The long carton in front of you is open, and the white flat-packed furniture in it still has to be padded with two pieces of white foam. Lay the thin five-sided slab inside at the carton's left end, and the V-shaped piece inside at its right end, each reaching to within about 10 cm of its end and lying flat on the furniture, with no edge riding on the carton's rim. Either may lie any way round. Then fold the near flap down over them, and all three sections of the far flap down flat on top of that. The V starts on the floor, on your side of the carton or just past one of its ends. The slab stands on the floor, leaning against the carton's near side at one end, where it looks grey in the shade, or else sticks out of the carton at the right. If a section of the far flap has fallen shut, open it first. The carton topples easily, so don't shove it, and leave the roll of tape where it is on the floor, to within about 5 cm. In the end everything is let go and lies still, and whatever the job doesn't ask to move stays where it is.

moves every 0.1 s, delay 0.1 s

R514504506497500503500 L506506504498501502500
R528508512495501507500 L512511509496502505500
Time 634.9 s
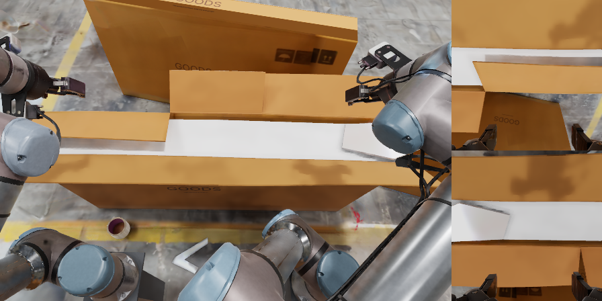C559 R588634367501587549400500502088 L400632372503586551400502502087

R552516520491501513500 L521520515494503509500
R571522526488501518500 L529527520492504513500
R587528528487502522494 L538533523490505516500
R597531527486502524494 L545538525489506519500
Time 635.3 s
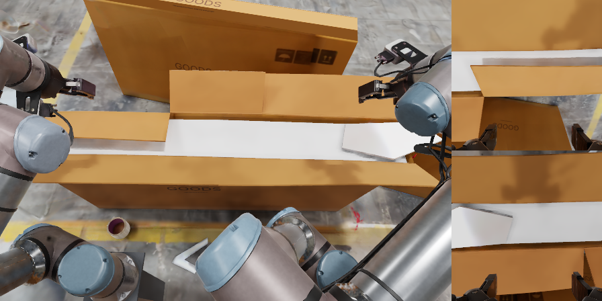C559 R599637371493590543400491503088 L405636375498588547400496504087

R603535525487502526492 L550541524489506521500
R606537522488502527490 L553542523489507523500
R607540519489503527493 L556543520490507524494
R608542517489503528495 L557544517491507524494
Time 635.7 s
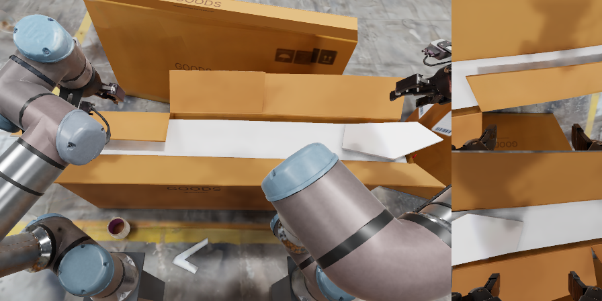C559 R622645376474590534405470506081 L416646380485591539403480510087

R608544514490504528495 L558544514492507525493
R608546512491505528500 L559544511493507525490
R607549509492505528500 L560544508494508526500
R606551507492506528500 L560544506494508526500
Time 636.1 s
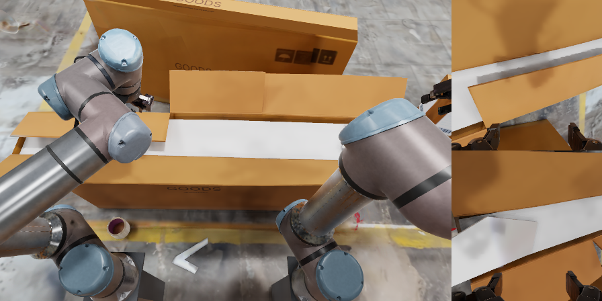C559 R648655379454585528414450512077 L430657383469589534410461518081

R604554504493507528500 L560544503495509527500
R602557502494507528500 L560544500496509527500
R599562499495509528500 L558544498496509527500
R596566496495510528500 L556545497497510527500
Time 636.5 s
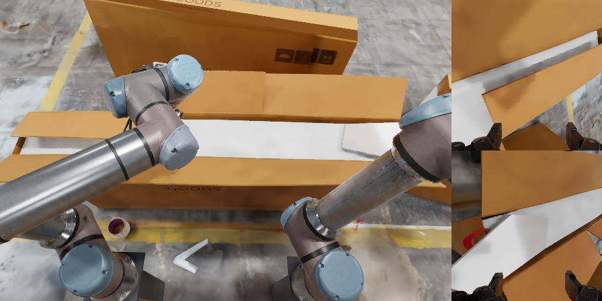C559 R674668380437573526429432520075 L444668384452581534422443526077

R588570492496513527500 L546543499498510523500
R581574488497515525500 L537542501498510520500
R553567491498513519500 L521537504499508514500
R528559496498511514500 L507532506499506509500
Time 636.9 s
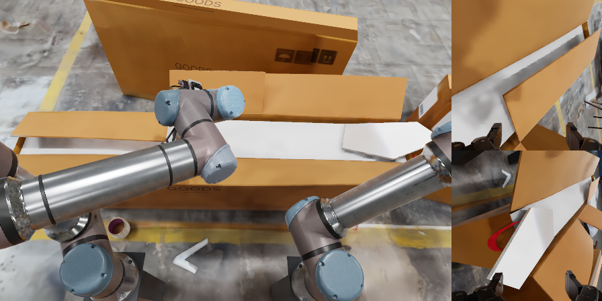C559 R695684378425558531449419528075 L456678383440571537437429533077

R512542499499508509500 L500523506499504505500
R503527501499505505500 L498515504500502503500
R500516501500503503500 L498508503
R500508501 L498504502
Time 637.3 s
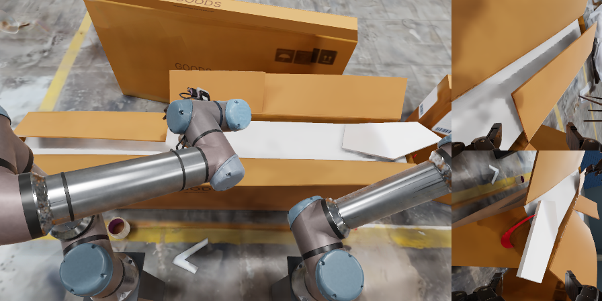C559 R700695377423552536458415532075 L457684384437567539443426535077

R500504500 L499502501
R500502500
hold
hold
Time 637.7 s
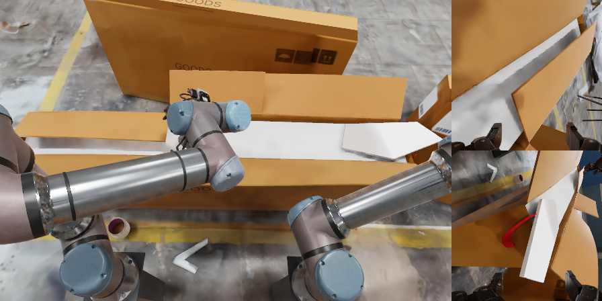C559 R700696377422551537459414532075 L457685385437567539443426535077

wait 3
L492508504
L484517509
L476525513
L470530516
L467532517
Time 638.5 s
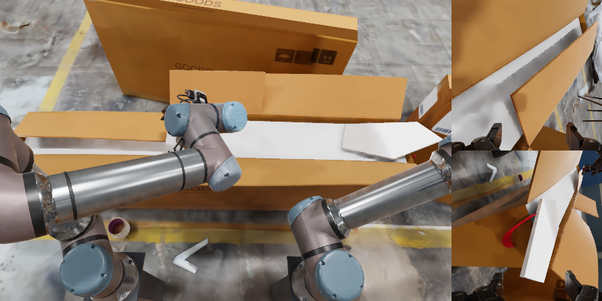C559 R700696377422551537460414532075 L454688387437567539443426535077

L466532518
L467524514
L469515511
L473503508
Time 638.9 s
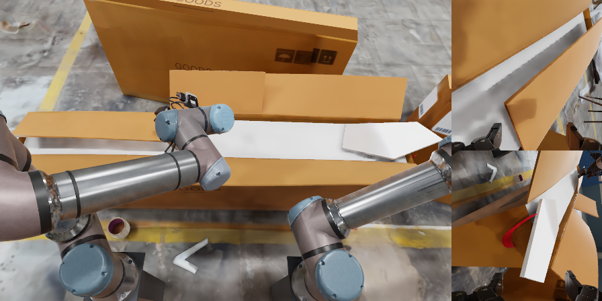C559 R700696377422551537460414532075 L446696391437567539443426535077

L477493506
L482484506
L484479507
L487477508
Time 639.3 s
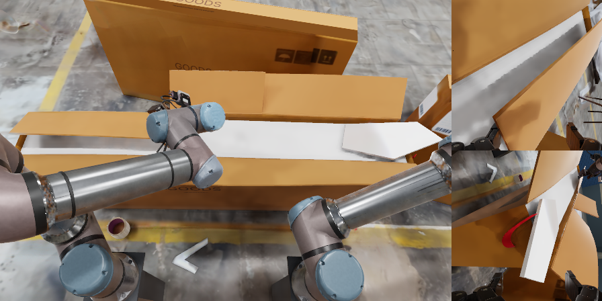C559 R700696377422551537460414532075 L440695393437567539443426535078

L490474509
L492473511
L494472512
L495470517
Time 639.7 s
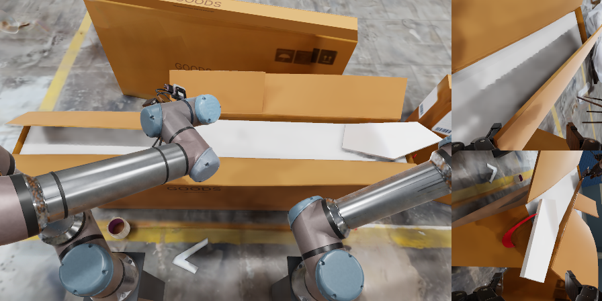C559 R700696377422551537460414532075 L438690395437567539443426535078

L496468522
L497466528
L498465532
L498467536
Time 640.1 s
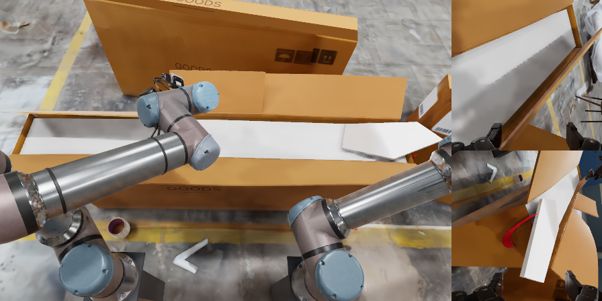C559 R700696377422551537460414532075 L437683400437567539443426535078

L498469538
R492506505499495500500 L498474541
R484512509499490500500 L499477543
R476519513499485500500 L499482545
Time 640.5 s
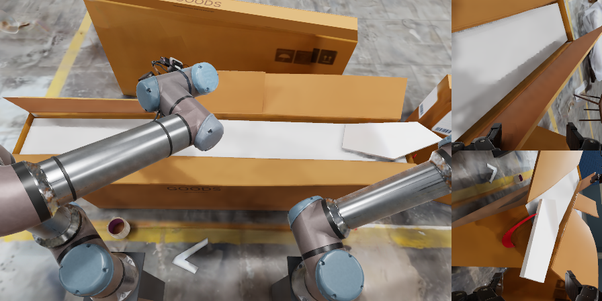C559 R700696378422551537459414532075 L436676408437567539443426535078

R471523516499482500500 L499486547
R468525517499481500500 L499491548
R467525518499481501500 L498496549
R466526518499482501500 L498501549
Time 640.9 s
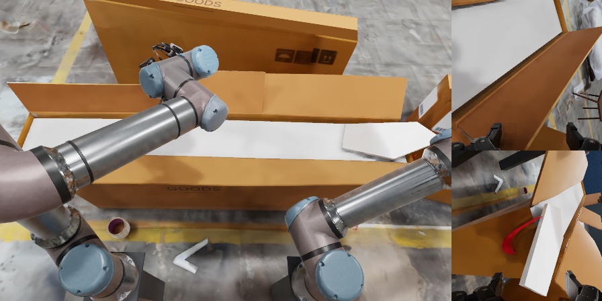C559 R693701381418551525455415527075 L437672419437567539443426535078

R466526518499482501500 L498506549
R474520514499486500500 L498510548
R482513509500491500500 L498513547
R490508505500494500500 L504501532
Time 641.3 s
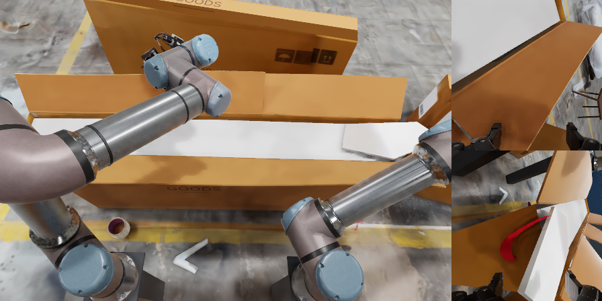C559 R686707386415551513452415521075 L436674431437567539443426535078

R496504502 L509488517
R498503501 L514473501
L518463489
L515468487
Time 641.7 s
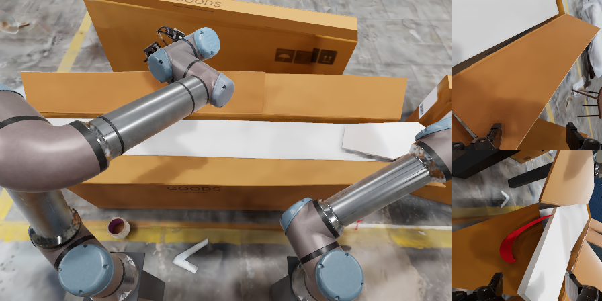C559 R684708387414551510452415519075 L438672436436567539443425535078

L511475489
L507485493
L504491496
L502495498
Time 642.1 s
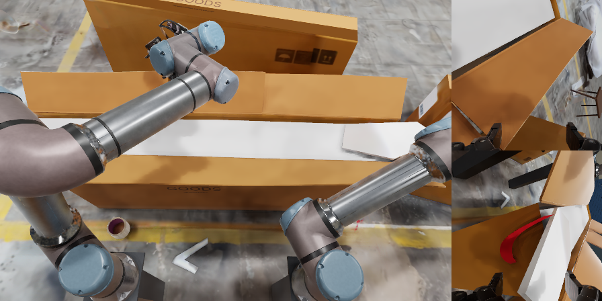C559 R684709387414551510452415519075 L441666433436567539443425535078

L501497499
hold
hold
hold
